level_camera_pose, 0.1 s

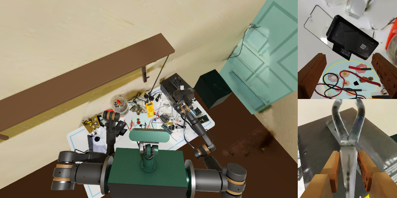R 248 1178 638, -10 60 79, 99 1 12, 18. L -276 1227 338, 0 100 1, -4 -1 100, 47. Camera 1367, -1 91 42, 100 1 0
R562795410490560579599501512018 L431807334500600501496499600047

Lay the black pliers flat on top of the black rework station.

R562799418487560579599501516000 L431807334500600501496499600048
